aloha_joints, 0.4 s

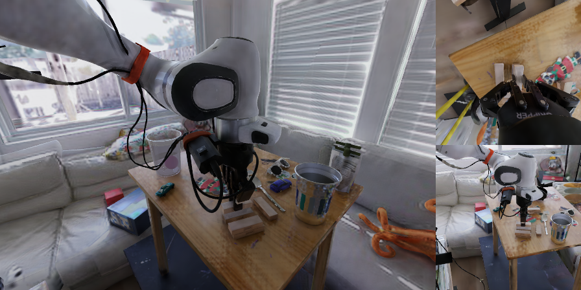R joints -15 -5 0 -126 -1 122 12, 498 -130 45, 0 0 -100, 42 91 0, 23. Camera 203 -382 355, 64 67 -38, 71 -70 -3
[-0.263, -0.086, 0.009, -2.208, -0.015, 2.128, 0.205, 0.27]

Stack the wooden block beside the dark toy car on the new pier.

[-0.266, -0.060, 0.004, -2.212, -0.011, 2.155, 0.199, 0.00]
